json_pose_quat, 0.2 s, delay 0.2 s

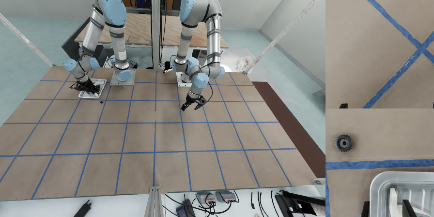R 270 -567 56, 0 0 -100, -2 -100 0, 38. L 467 258 133, 0 0 -100, 68 -73 0, 88. Camera 866 9 805, -50 7 -86, 3 100 6
{"right": {"position": [0.270, -0.567, 0.056], "rotation": [0.001, -1.000, 0.012, 0.001], "gripper": 0.038}, "left": {"position": [0.467, 0.258, 0.133], "rotation": [0.001, -0.931, -0.365, -0.003], "gripper": 0.088}}

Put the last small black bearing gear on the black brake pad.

{"right": {"position": [0.334, -0.518, 0.050], "rotation": [0.001, -1.000, -0.001, 0.001]}, "left": {"rotation": [0.001, -0.931, -0.366, -0.002]}}
